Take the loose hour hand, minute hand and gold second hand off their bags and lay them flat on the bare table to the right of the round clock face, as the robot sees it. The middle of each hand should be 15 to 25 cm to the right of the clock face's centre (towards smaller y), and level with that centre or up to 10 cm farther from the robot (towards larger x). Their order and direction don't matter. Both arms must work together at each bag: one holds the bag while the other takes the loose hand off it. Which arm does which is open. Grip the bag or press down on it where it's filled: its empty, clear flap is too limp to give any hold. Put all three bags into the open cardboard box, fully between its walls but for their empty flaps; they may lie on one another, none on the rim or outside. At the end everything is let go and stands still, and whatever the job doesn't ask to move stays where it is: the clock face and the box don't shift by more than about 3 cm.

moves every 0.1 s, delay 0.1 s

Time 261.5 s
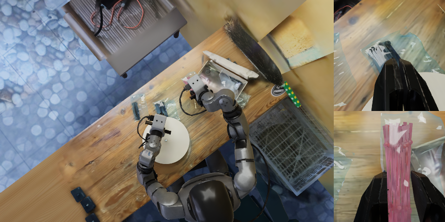C587 R527776285473589537581500559025e565742244 L493784259519563575597500475003e475774194

R517498506499495498500
R518500507499496499500
R520500508499496499500e518482499
R520499509500495499500e517480498
R522502508499494499500
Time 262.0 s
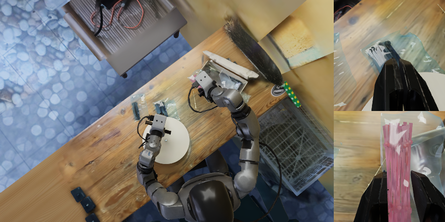C587 R535775288472590533576500565025e572735244 L493784259519563575597500475003e475774194

R523504507498494499500
R529502509499494498500
R532501511500493498500
R536502511500492498500
R538504510500491498500
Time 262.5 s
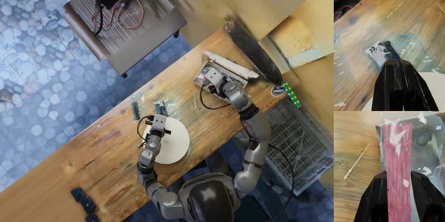C587 R545776290470591527568501574025e579730243 L493784259519563575597500475003e475774194

R534508509500493499500
R529512508500494499500
R519520506
R513523506
R508515505
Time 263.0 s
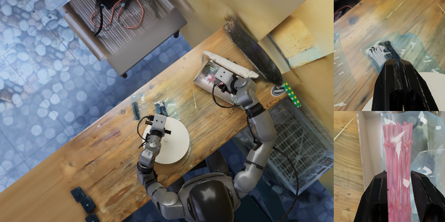C587 R556783292468592521558502581025e583731241 L493784259519563575597500475003e475774194

R505512505502502500500
R504512505502503501500
R504514504501503501500
R504510505502503501500
R504506505502502501500
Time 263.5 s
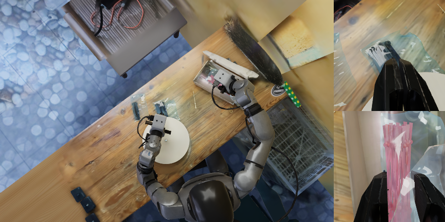C587 R556790292469593521558500582025e583735241 L493784259519563575597500475003e475774194

R504505504
R503504504
R504505504500503501500
R504504504500503501500
R505504504501503501500
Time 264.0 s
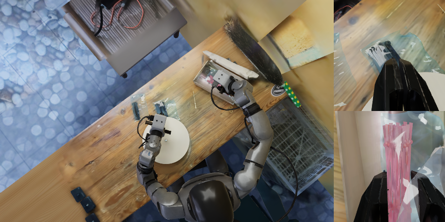C587 R556793292469592522557500582025e583737242 L493784259519563575597500475003e475774194

R506504503501503500500
R505503503
R505501504501503501514
R504500503500502501510
R504499503500502501505
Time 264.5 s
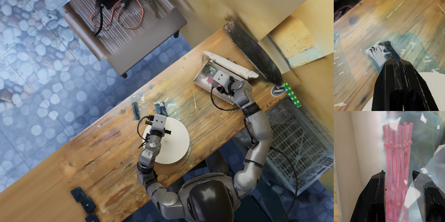C587 R556795292469592522558500582032e582738241 L493784259519563575597500475003e475774194

R505499503
R505498504
R505499503
R503499502
hold
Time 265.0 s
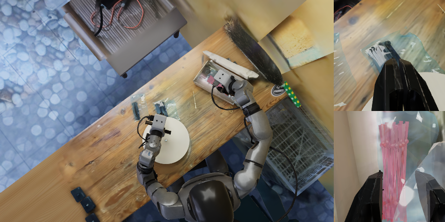C587 R557795293469592523559500581035e582738242 L493784259519563575597500475003e475774194

hold
hold
hold
L499500502498497500540
L499501503497494501540
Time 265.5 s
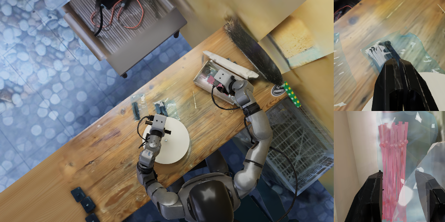C587 R557795293469592523559500581035e582738242 L492784260518563575597500476010e475774194

L501502503496493500540
L501503503496493500521
R500493500 L501502504496492499509
R500486500 L501502504495491499500
R500477499 L501502504494490499500
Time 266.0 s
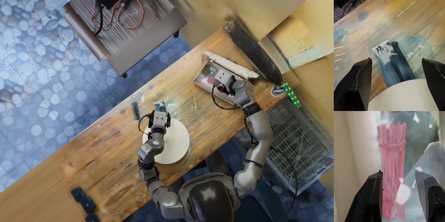C587 R558793293469592523560500580035e582737241 L491785261507567574599501489056e477773198

R498474498 L500503504494489499500
R499483498 L501502503496494499500
R500488497499500499470 L500502505496491499500e499495506
R501487498499500499470 L499501507495488500500e498492508
R501489499500500499484 L502502505495491499500
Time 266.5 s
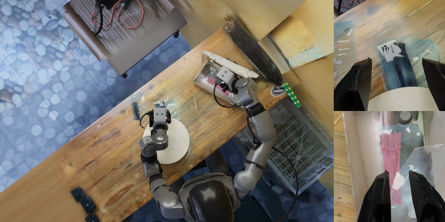C587 R557784293468592524560500580013e583733241 L490786264495572569600502505056e481772201

R501502499 L504502504496493498500
R502511499 L504501503497494498500
R500514499500499499505 L503500504497494499500e496493505
R497511499500499500505 L502500504497495499500e494492504
R497509499 L503500503498496499500
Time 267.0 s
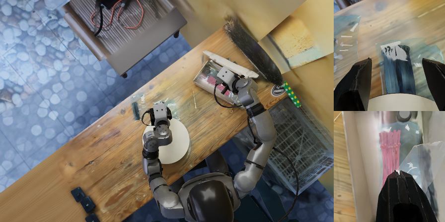C587 R558785293469592524560500580001e584733241 L489787265487576564598502518056e481770204

R498508499 L505501502498497498500
R497508499 L504499502
R497505499 L503499504498496499500
R497503499 L502499505497493499500
R498502499 L502500506497492498500
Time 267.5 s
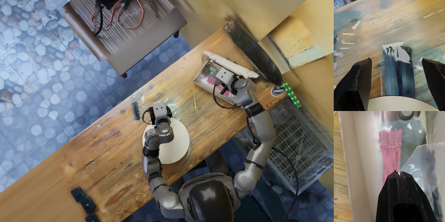C587 R558787293469592524560499580001e583734241 L489788266483578560597502525056e481769205

R499502499 L501500504498495499500
R498502499 L501499502
R498502499 L501498501
R499502499 L502497502
R499502499 L503497502
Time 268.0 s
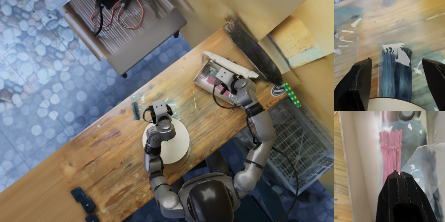C587 R558787293469592524560499580001e583734241 L489788267481580557595501531056e482769207

L502497502
L502498501
hold
hold
hold
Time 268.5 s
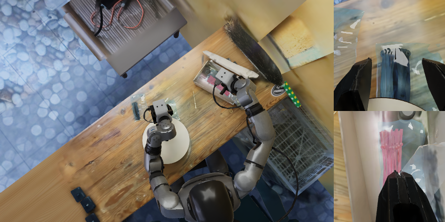C587 R557788293469592524560500580001e583734241 L490788267481580557595501530056e483769207

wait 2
L500507499
L500513499
L499516499
L499514499500499500500
L499511499
L498509498
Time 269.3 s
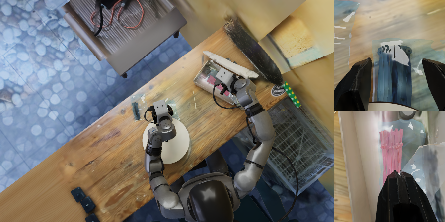C587 R557788293469592524560500580001e583734241 L490792267482580557595500530056e483770205

L499508499
L499509499
L498509499
L498507498
L497505498
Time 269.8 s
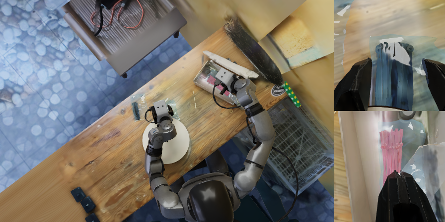C587 R557788293469592524560500580001e583734241 L491795267482580558595500530056e483771204

L497505499
L498504499500499501476
L498504498499499501476
L498503498499499500486
L499503498499500500495
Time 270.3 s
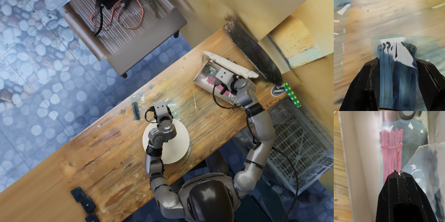C587 R557788293469592524560500580001e583734241 L490796267481579558595501531038e483771204

L499503498499500500495
L499503498499500500495
L499503498499500500505
L499502498
L499502498
L499502499
L499502499
L499502499
L499502499
L499502499
L498501503500499500500
L498500507500498500500
L498500514499495500500
L499499519500494500500
R499486499 L501500522500493500500
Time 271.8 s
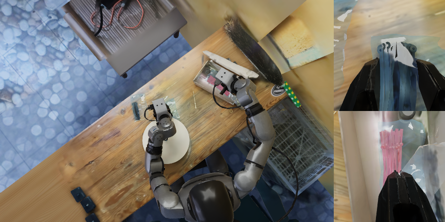C587 R557788293469592524560500580001e584734241 L489796270479580556594501534038e484770206

R498471499500499501500 L503500524500493501500
R487471492503497505500 L504500524500493501500
R478481486506496508500 L506500522501494500500
R467490480507494512500 L506501517501496500500
R459492479508492514500 L506501513501497500500
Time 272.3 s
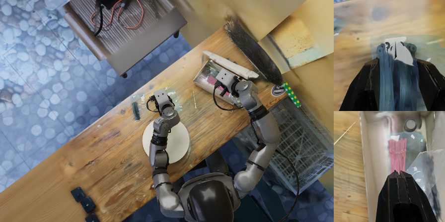C587 R554780290463589527558499581001e587731239 L491796279474580553590501543038e488764213

R458494480509492515500 L505501507
R458494481510492515500 L503501503
R459496481509493516500 L504501502500501500514
R460499482509493516500e506524494 L504501502500501500514
R461500483509493516500e503527494 L505500501500501501509
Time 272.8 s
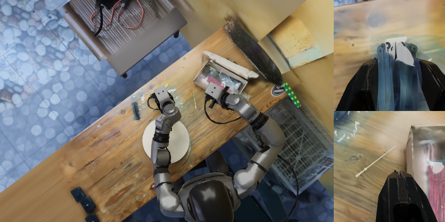C587 R538782280444577530549501587001e593738236 L491796281472580553589501546045e490761215

R461499484510493516500 L505499501
R463497487511494515500 L504491501
R463500485510494515500 L504483501
R476498492508496510500 L505484501
R480499492507496509500 L507478502500502497500
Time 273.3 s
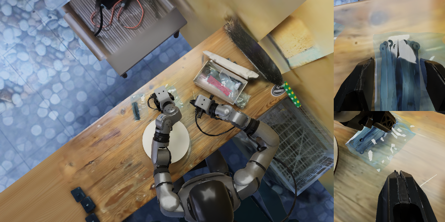C587 R522786272426560531540503591001e593749233 L491796280471581550589504546050e490761216

R480502491506496508500 L508474501499501496500
R478504488505495509500 L508474500498501496500
R486500493504497506500 L506482501499501497500
R489500495503498505500 L508487501498502497470
R489501495503498504500 L508489500498501497470
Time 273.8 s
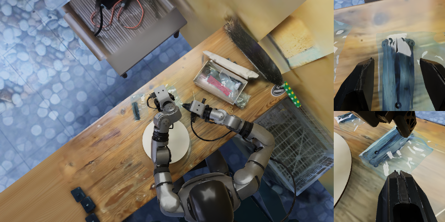C587 R514787269419550530536502593001e591755232 L491791279474585546589503545045e490758217

R489502494503497504500 L508490499498501496482
R491501495503498504500 L508490500499501496500
R493501495502498503500 L508489502499501497500
R494500495501498503500 L507489503
R494500496501498503500 L507490503500501498500
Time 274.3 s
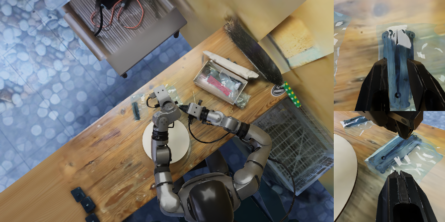C587 R510789267416545530534501594001e590758231 L492790277477589540589503545021e491756218

R494500495501498503500 L507490503
R494500496502498503500 L507490502500501498500
R495500496502499502500 L507490503
R496500497 L506490504
R498499497 L506490505503501499500
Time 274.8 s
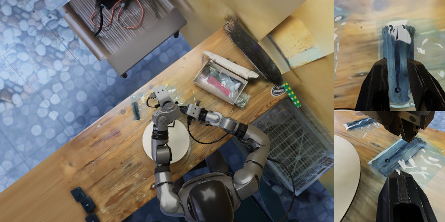C587 R509789266414542529533501595001e589760231 L493790275478591536589503546021e491755219

R498498497 L506490505503501499500
R498498497 L506490506503502499500
R498498497 L504492505
R499499498 L502495503
hold
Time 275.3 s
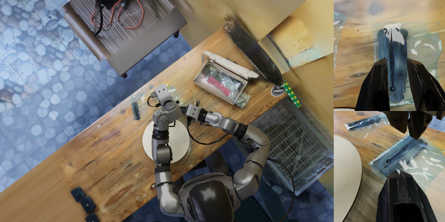C587 R508789265414541529532501595001e588760231 L494788277480590539590501545021e491754219

hold
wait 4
R492505500 L497506502500498500500
R487509499 L495510503
R486512501 L492512504500497501500
R490511502 L491510503500497502500
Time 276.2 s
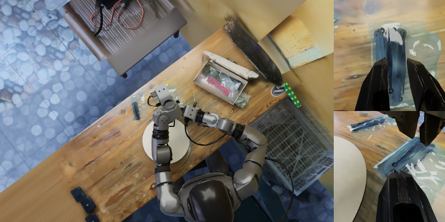C587 R505791264413540528531502595001e586762231 L494790277481590539590500545021e491754219

R491509502 L492508503500497502500
R494507502 L493505502
R497506502 L495505501
R500506502 L496505501
R500506501 L497506500
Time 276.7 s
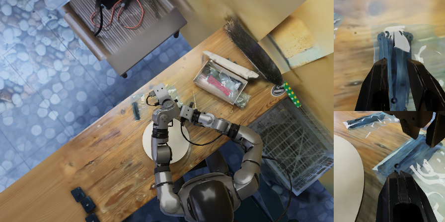C587 R502794265413541529532501595001e582764231 L493792278480590538589500546021e491753219

R500507500 L497508499
R500508499 L497508499
R500508499 L498507500
R500507499 L498506500
R501506499 L498505499
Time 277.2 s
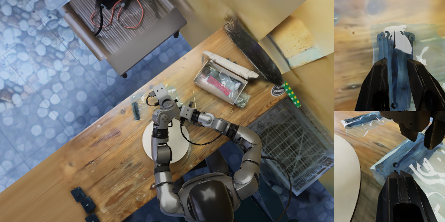C587 R501795265413539530532500595001e582765231 L492794278479590539588500547021e491754219

R502506499 L498504499
R502507499 L498503498
R502507498 L499504498
R502506498 L499503498
R502506498 L499503498
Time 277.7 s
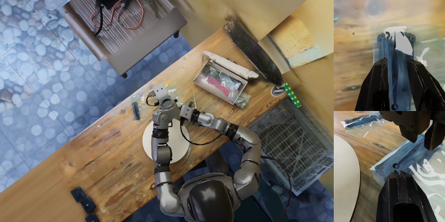C587 R501795265413539530532500595001e581765231 L492795279479590539588500547021e491754219

R502506498 L499503499
R502506499 L499503499
R502505499 L499503498
R502505499 L499503498
R502505499 L499502499
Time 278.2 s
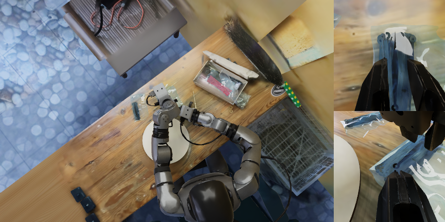C587 R501795265413539530532500595001e581765231 L492795279478590539588501547021e491754219

R502505499 L499502498499500500485
R502505499 L499502498499500500485
R502505499 L499503498499500500493
R502505499 L500502498
R502505499 L500502498
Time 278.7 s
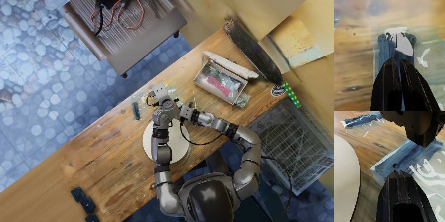C587 R501795265413539530532500595001e581765231 L492795279478589539588501547005e491754219

R502505499 L500502498
R502505499 L500496499
R502505499 L499489499
R502505499 L500480499
R502505499 L502472502
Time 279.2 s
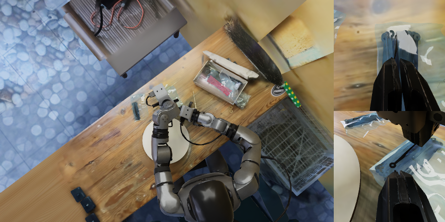C587 R501795265413539530532500595001e581765231 L491794277477590536588503547005e491754219

R502505499 L503474505503501498500
R502505499 L502483505503501499500
R502505499 L502490505503500499500
R502505499 L502490505503500499500
R502505499 L502490506503500499500
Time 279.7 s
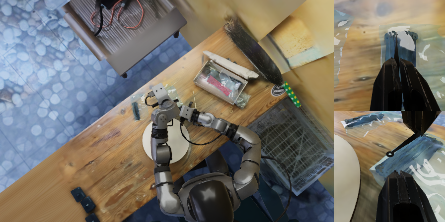C587 R501795265413539530532500595001e581765231 L491790277477591535588503547005e491752220

R502505499 L503490506503500499500
R502505499 L502494504
R502504499 L501497502
R502504499 L501498501
R502504499 L501498501
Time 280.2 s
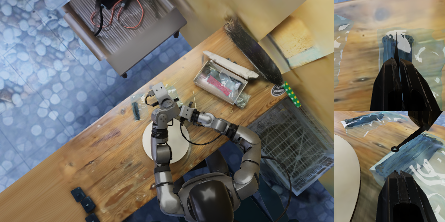C587 R501795265413539530532500595001e581765231 L492788278478590537588502547005e491751220

R502504499
R502504499
R502504499
R502504499
R502499499 L494497496505503502500
R503494499 L488495493509506504500
R508487497 L484491489513509506500
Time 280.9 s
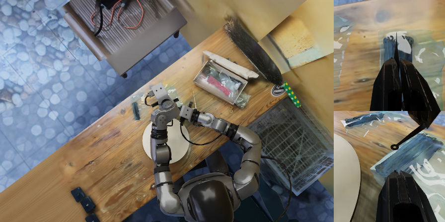C587 R501795265413540529532499595001e582764231 L490788277478589540589501546005e489754218

R511480497 L483487489515511507500
R510477497498505499540 L482486487517512507500
R505474498498509497540 L481486485518513507500
R498480501496513494540 L482487484519513506500
R492485504496515493521 L482487483519513505500
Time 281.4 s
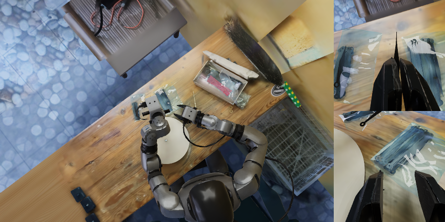C587 R507792264420549534539499592041e585761232 L481784271478574563595501532005e479766207

R489490506494516492509 L482490484518511505500
R490492507494516491500 L482493485517510504500
R491493509493517491500 L484502488515508503500
R493494509493517492500 L484507490514506503500
R495494507495512495500 L488505495510503502500
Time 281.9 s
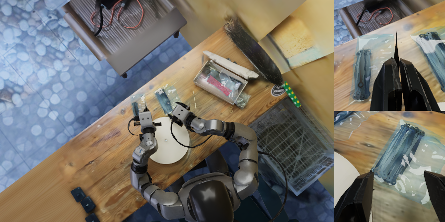C587 R503790265439564546558498581056e574760236 L475784263488556582599500515005e469771189

R495494508494512496500 L492500499506501502500
R492493509493515495500e470498502 L494499500
R489493508491517494500e463496501 L493503498
R492494510490518493500 L492504497499497501500
R497494509493513496500 L492504497499497501500
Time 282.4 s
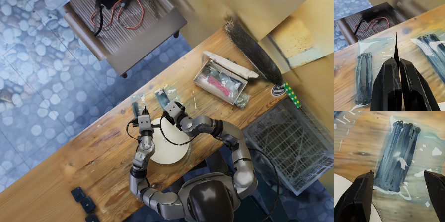C587 R499790267457576549573497568056e562759237 L474784263491550586599499511005e468772184

R496495507493511498500 L493502498
R494494506494511498500 L495501499
R491493505494511499500e477493497 L497501499
R494495504496508500500e483497496 L498501499
R496495506497507500500
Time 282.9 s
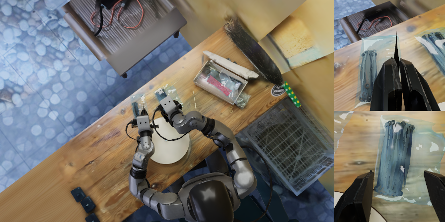C587 R498790269470584546583499556056e552756237 L473784263489550586599500513005e468772183

R496493508497509499500
R493493506496509499500
R493494505495509499500
R496494505497506500500
R496495503499504501500
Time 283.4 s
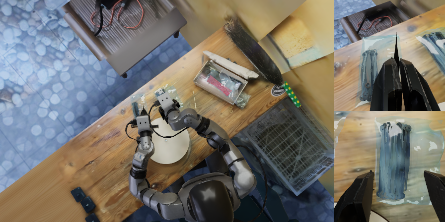C587 R497790271479588543588497547056e547753236 L473784263489550586599500513005e468772183

R495494501
R495492501501501503500
R494492501501500503500
R494492501501500503500
R496494501
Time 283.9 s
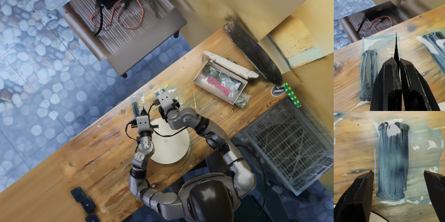C587 R497790271480588543589498546056e546752236 L473784263488550586599500513005e468772183

R498497501
R498498500
R499498500
hold
hold
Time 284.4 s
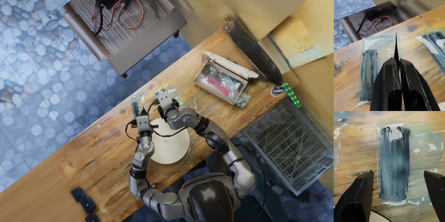C587 R496789271479588544589499545056e545751236 L472784263488550586599500513005e468772183

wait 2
R496512505
R492523510
R496521511
R502518507501502498500
R503516504
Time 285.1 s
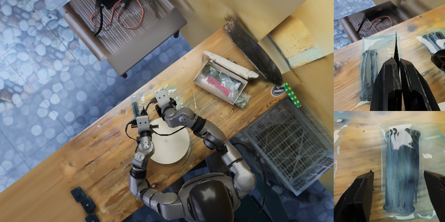C587 R493794273478588542589501546056e543749235 L472784263488550586599500513005e468772183

R502512502
R503509502
R503506501501500498476
R503505500501500498476
R502503500501500499487
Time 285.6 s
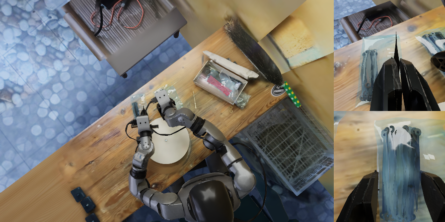C587 R493797274478588543589500545041e542750235 L472784263488550586599500513005e468772183

R502503500501500499495
R502503501500500499495
R503503501500500499495
R503496501500500498505
R503489500
